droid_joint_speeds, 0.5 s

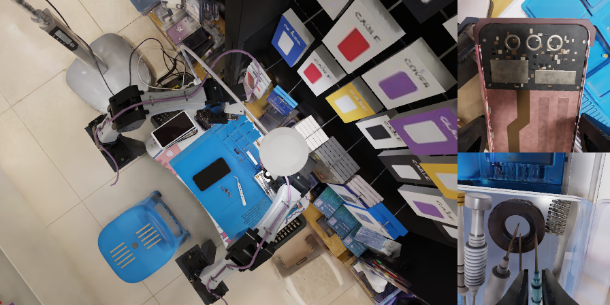R joints 15 138 113 -67 -6 -81, 435 -176 33, -6 8 -100, 99 11 -5, 9. L joints -20 125 98 -59 2 16, 404 158 68, 5 -5 -100, -59 -81 1, 67. Camera 306 -35 1195, 3 4 -100, 82 -58 0

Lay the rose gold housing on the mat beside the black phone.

[0.00, 0.02, -0.04, 0.05, 0.00, 0.00, 0.88, 0.00, 0.00, 0.00, 0.00, 0.00, 0.00, 0.30]
